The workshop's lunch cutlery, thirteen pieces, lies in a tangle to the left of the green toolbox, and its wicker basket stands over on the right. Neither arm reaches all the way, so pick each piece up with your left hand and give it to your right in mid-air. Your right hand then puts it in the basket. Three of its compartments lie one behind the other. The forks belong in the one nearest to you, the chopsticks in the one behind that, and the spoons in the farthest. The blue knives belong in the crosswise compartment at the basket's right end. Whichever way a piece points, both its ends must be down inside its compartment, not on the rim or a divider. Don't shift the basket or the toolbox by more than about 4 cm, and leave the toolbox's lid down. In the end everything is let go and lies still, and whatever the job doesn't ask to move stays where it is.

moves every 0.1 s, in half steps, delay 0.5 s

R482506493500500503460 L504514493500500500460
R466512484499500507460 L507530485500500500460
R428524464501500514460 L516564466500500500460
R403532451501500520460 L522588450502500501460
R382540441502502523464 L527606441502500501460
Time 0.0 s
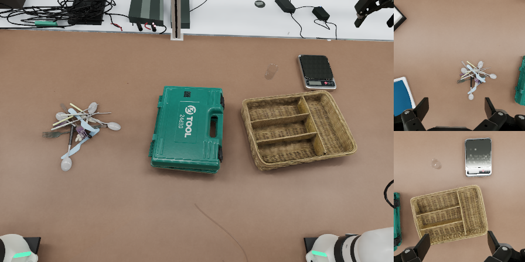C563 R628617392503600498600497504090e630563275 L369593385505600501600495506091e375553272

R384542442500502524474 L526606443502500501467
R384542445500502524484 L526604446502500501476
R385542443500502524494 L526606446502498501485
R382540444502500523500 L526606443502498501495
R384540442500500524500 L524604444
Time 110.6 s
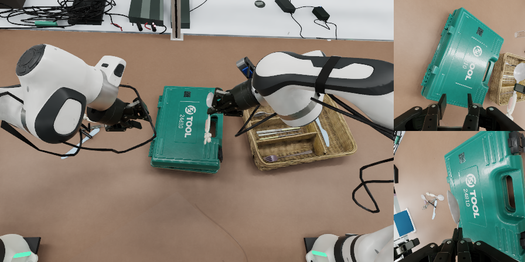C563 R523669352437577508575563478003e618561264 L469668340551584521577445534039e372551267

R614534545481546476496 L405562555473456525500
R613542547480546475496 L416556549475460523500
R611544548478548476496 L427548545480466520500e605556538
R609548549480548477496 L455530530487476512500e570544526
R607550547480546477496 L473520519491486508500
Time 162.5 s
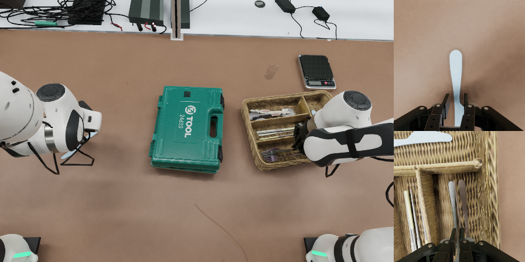C563 R607714341499600500516500401009e625561267 L403723347499600501576501434027e413566278

hold
R501504498 L500504500
R501508498 L500510500
R500508500 L500512500
R499508502 L499510502
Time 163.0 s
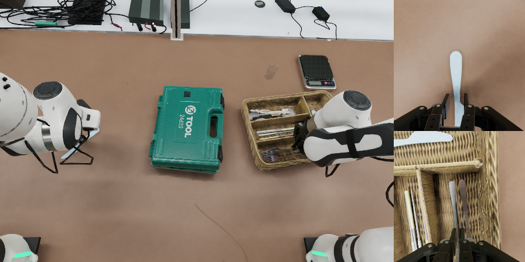C563 R606714341499600500516500401009e625561267 L403722347500600500575500434027e412565278

R499506502 L500506500
R499506502 L499506502
R499506502 L502506501
R499504502 L500506503
Le512506495
Le510504495
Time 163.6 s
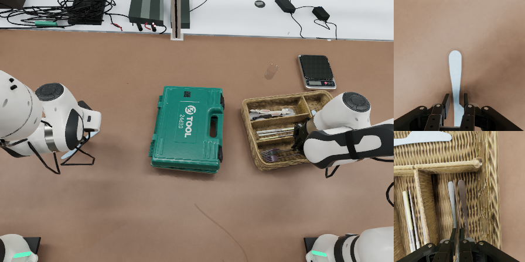C563 R607716341499600500516500401009e625561268 L403724347500600500576500435027e413566280

hold
hold
hold
hold
hold
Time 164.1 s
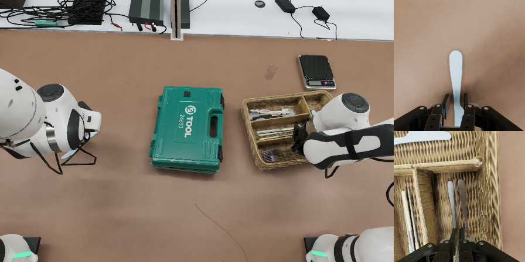C563 R606716341499600500516500401009e626562269 L403725347500600500576500435027e414567280

hold
R502502501500500500514 L501500498500498500473
R502502501500500500510 L501500498500498500473
R502500501500500500510 L501502498500500500477
L500502500500500500486
R500480500 L500502500500500500488
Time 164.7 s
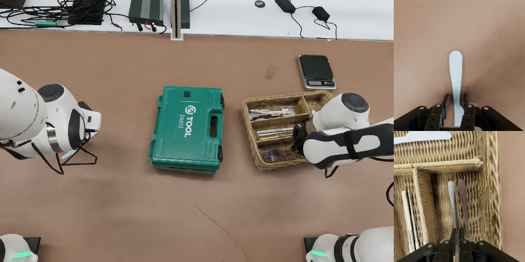C563 R606716341499600500516500401009e626562270 L403725347500600500576500434027e414567280

R498462499 L502502501500500500488
R498416496 L500480500500500500488
R497386495 L500460500
R490366494506482508500 L500416497
R490424494505482510500 L498434496
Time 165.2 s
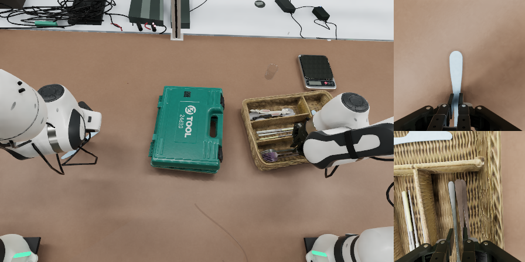C563 R607716342499600500516500401019e626562267 L403725347500600500576500435012e414567279

R485430493508476515500 L499418492e421448448
R457422498514460517500 L500394497495490493490e388448440
R419382496518454526500 L507372492490482487490e433454400
R442436484508474515500 L500376500494482482490e475470388
R434472494508476515500 L518358516497478479490e570494349
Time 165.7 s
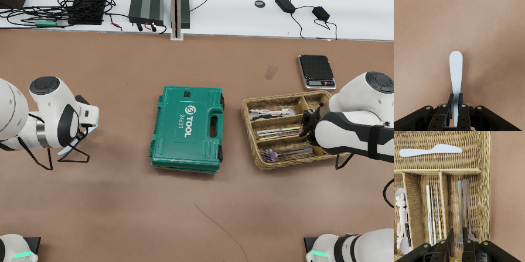C563 R605692342497600503522504403019e626560242 L404715348500600500576500435012e407561274

R403476499514462517500 L569356509496472478490e658512332
R359460495518454526500 L626362513494466471490e675514355
R365468492518454526500 L646368518490462465490e664514377
R374480497518454526500 L651424506488470468490e665518425
R369478498517456523500 L642492504490474475490e661520475
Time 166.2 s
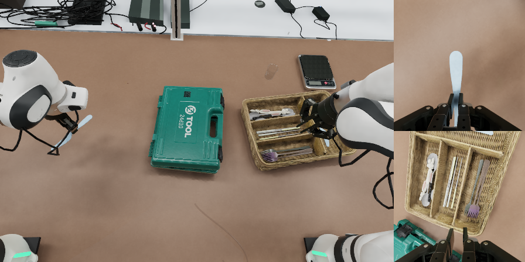C563 R593673341481598511548519414019e633563225 L405698346509599495580490441012e380552268

R365474497517456523500 L636500511491474477490e634518491
R366474496518454526500 L637478510491476474490e590512496
R369476496518454526500 L634476510491476474490e551512517
R369474498516456524500 L634484510492474475490e514516551
R379476496516460522500 L638484511492474475490e478522584
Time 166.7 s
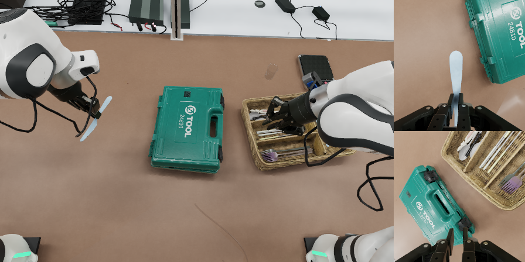C563 R560665339457589513572543446019e639561234 L436676348534594493587466465012e378550260

R395478499513464519500 L638480508491474474490e449530612
R432486499510476513500 L621484512491478477490e429536631
R457488500505486510500 L607486510493480481490e410542647
R486496498502494504500 L572490509496486486490e391538649
R494498498 L543492505499492492490e374536650
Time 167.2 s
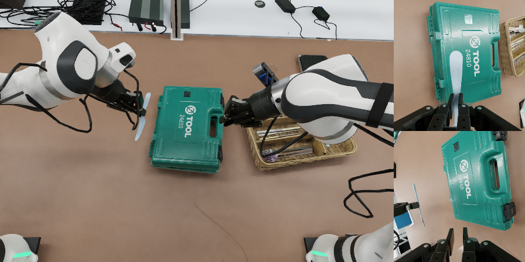C563 R525658337436577504576564487019e632559250 L472672349556583496582444489012e390553268

L512498505e361530647
L502496504e356528645
L499500502e353528646
Le353526646
Le353526646
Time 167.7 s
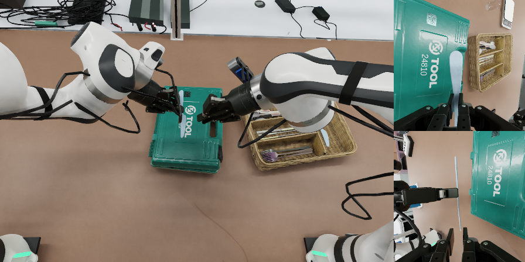C563 R512656337430571497571570502019e625560257 L499668351570571502571430507012e401558272

Le353526646
Le353526646
R491510508500502500505
R481522516500502500505
R462540523500504500500
R451550524
R453546515
R462536507
R477516502
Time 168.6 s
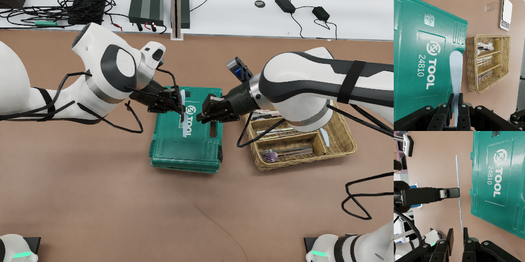C563 R511657337430571497571570502022e623560258 L500668351571571503571429507012e402558272

R486510501
R494504500
hold
hold
hold
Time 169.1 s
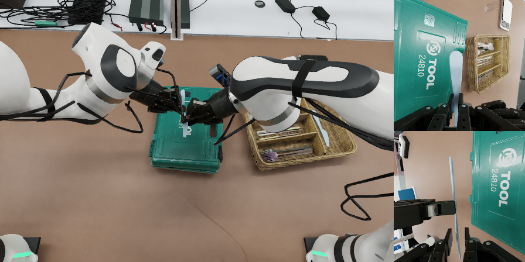C563 R501668341430571498571570501024e611563266 L500668351571571503571430507012e402558272

R500498500500502500476
R500500500500502500476
R500500500500502500479
R503500500500500500489
hold
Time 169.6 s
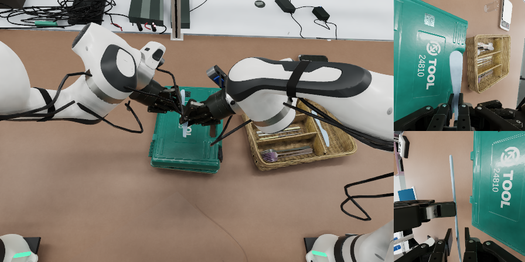C563 R500669341430571498571570501024e610563267 L500668351571571503571430507012e402558272

hold
hold
hold
L499500502500500500518
R502500501 L499500502500500500519
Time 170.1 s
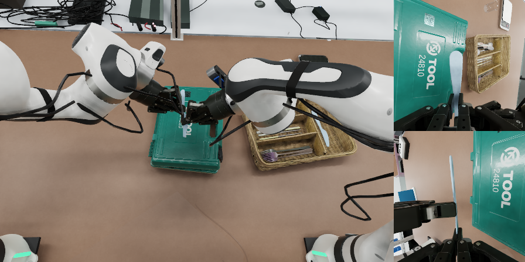C563 R499669341430571499571570501002e610563267 L500668351571571503571429507012e402558272

L486486501500500500518
L476472498500500500509
R514498502 L441448492499500510500
R534498506 L415436485497502521500
R583500511501498493498 L402442476498502543500
R613498513502498489498 L401460470497504558500
R633498514502498483498 L401478468499504568500
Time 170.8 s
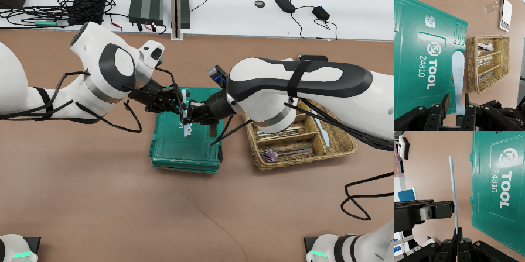C563 R500669341430571499571570501002e611563267 L498666352571571503570429507030e400557271

R633498514501496480498 L394476467500502571500e463494497
R633506514501496477498 L400476469500500564500e469496502
R633508517501496477498 L408484469500502558500e483500507
R633512514501496477498 L441484483503500539500
R632514516501496477498 L472488492500500518500
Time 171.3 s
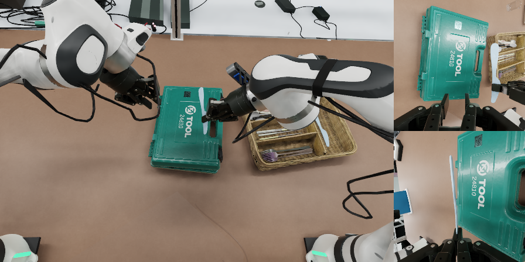C563 R518669344434575499575566502002e619561263 L477655346546589500589454506031e386551264

R630518517503496479498 L486500498501500508500
R632520519503496479498
R630524517503496479498
R628526517503496479498
R628532517503496479498
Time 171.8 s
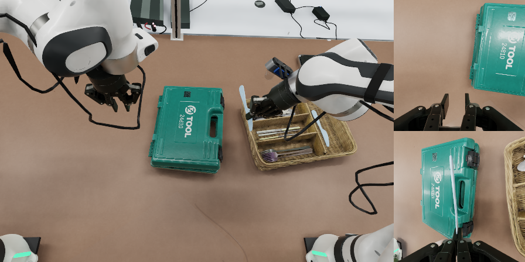C563 R554671349450587499587550507002e631559255 L457650340502600500600498504031e381551263

R628536517503496479498
R626542519503496479498
R625544520503496479498
R624546522504496477498
R625548520504496477498
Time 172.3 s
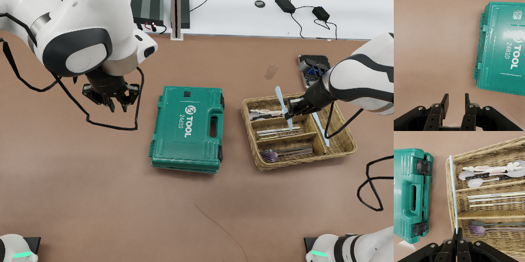C563 R589677354469595500594531511002e635559252 L456650339500600500600500504031e381551263

R609544520503496481498
R598540518503498484498
R565524516502498489498
R539516510501498493498
R513504506
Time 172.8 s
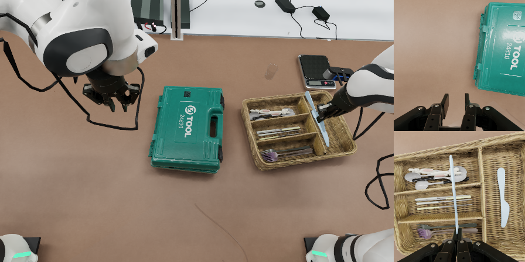C563 R623688358488599502598511515002e635560257 L456650340500600500600500504031e382551263

R506502505
hold
hold
hold
hold
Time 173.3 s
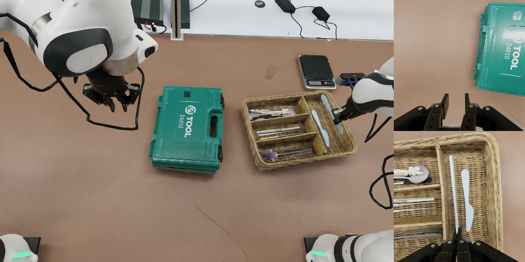C563 R641696361499600503599501517002e635561264 L456650340500600500600500504031e382551263

hold
hold
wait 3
R503526500
R506550500
R507584501
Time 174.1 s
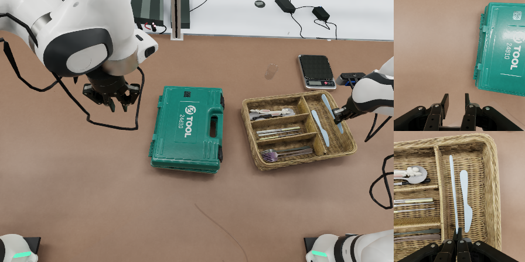C563 R641696361499600503599500517002e634561266 L456650340500600500600500504031e382551263

R503596503
R500584503
R499566502
R499534502
R500522500
R499508502
hold
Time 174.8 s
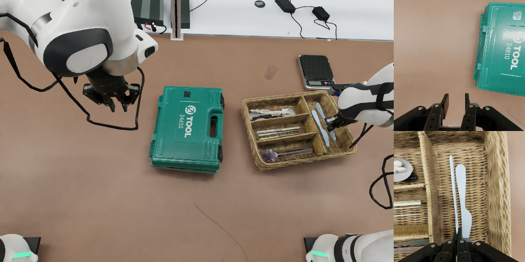C563 R643716361500600503599500517002e631565279 L456650340500600500600500504031e382551263

hold
hold
hold
R500500500500500500514
R500500500500500500510
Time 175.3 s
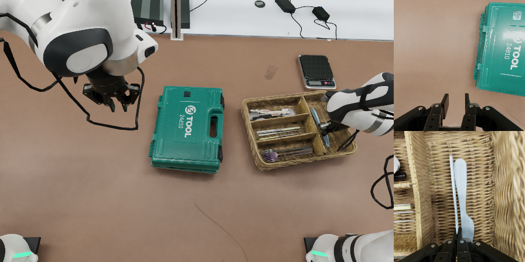C563 R643721361499600503599500517002e629568286 L456650340500600500600500504031e382551263

R500500500500500500509
hold
R500480500
R498462499
R500416497
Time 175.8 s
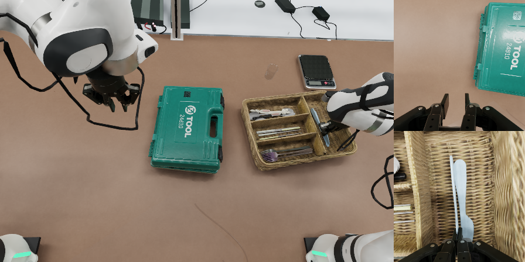C563 R643721361499600503599500517008e629568286 L456650340500600500600500504031e382551263

R501388496
R495368488
R487370481
R461390459
R442404442
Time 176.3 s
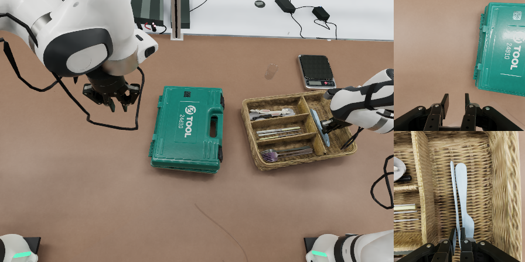C563 R642715362499600504599500517012e630566281 L456650340500600500600500504031e382551263

R426418426
R426424423
R434434433
R442442439
R462462462
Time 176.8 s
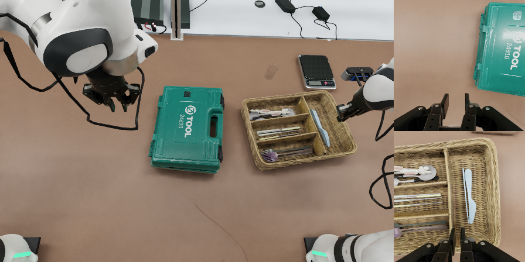C563 R637683356499600504599501517012e637560251 L456650340500600500600500504031e382551263

R474478475
R491496492
R495500496
hold
hold
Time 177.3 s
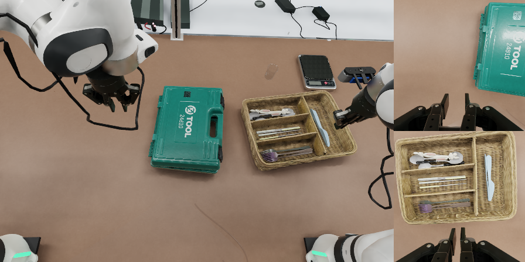C563 R620665339499600504599500517012e641564225 L456650340500600500600500504031e382551263

hold
hold
hold
hold
hold
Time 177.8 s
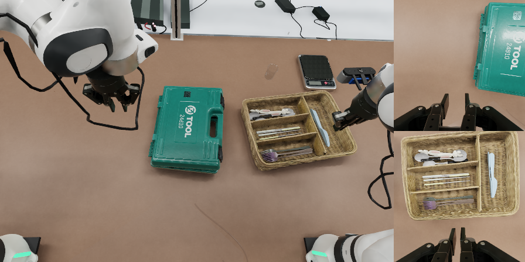C563 R618663337499600504599500517012e642565222 L456650340500600500600500504031e382551263

hold
hold
hold
hold
hold
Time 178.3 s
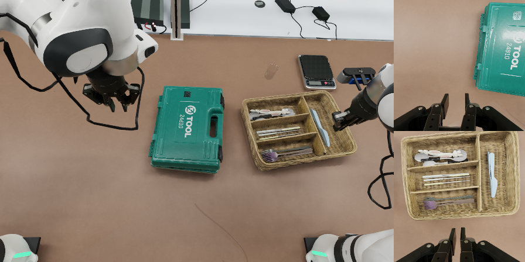C563 R617663337499600504599500517012e642565222 L456650340500600500600500504031e382551263

hold
hold
hold
hold
hold
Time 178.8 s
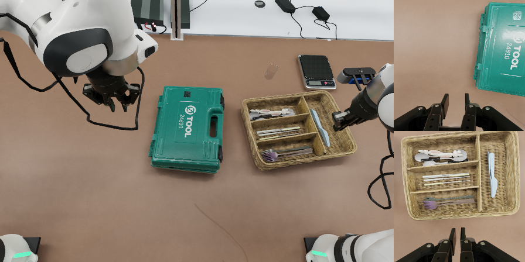C563 R617663337499600504599500517012e642565222 L456650340500600500600500504031e382551263

done
